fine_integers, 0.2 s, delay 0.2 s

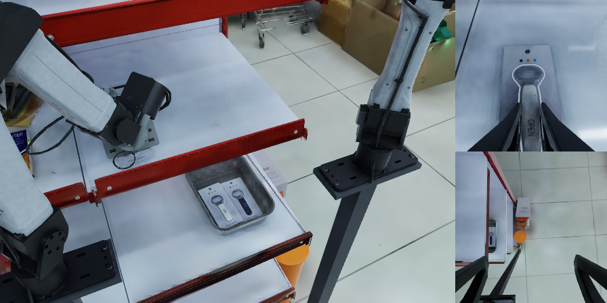R 276 -481 647, 46 0 -89, 0 -100 0, 98. L 265 117 365, 74 -5 -67, -3 -100 4, 24. Camera -377 169 915, 66 -29 -70, -40 -92 0
27650,-48099,64726,30485,-7,7475,9820,26473,11672,36540,28267,-197,12532,2353

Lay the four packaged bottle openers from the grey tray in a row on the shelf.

27647,-48089,64725,30492,-8,7476,9820,26457,11624,35976,28372,-411,12247,844
